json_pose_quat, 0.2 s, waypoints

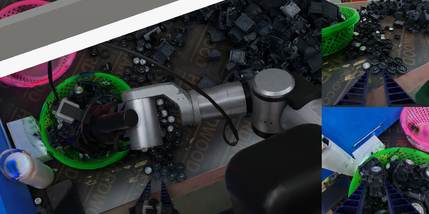R 415 247 136, 35 61 -71, 77 -62 -15, 40. L 223 101 33, 83 -43 -34, -46 -89 0, 31. Camera 100 142 1211, 25 -11 -96, -41 -91 0
{"right": {"position": [0.415, 0.247, 0.136], "rotation": [0.227, -0.846, -0.372, -0.308], "gripper": 0.040}, "left": {"position": [0.223, 0.101, 0.033], "rotation": [0.135, 0.797, -0.193, 0.557], "gripper": 0.031}}

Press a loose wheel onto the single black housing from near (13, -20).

{"right": {"position": [0.415, 0.247, 0.137], "rotation": [0.225, -0.845, -0.373, -0.311], "gripper": 0.055}, "left": {"position": [0.225, 0.104, 0.031], "rotation": [0.159, 0.787, -0.227, 0.551], "gripper": 0.030}}
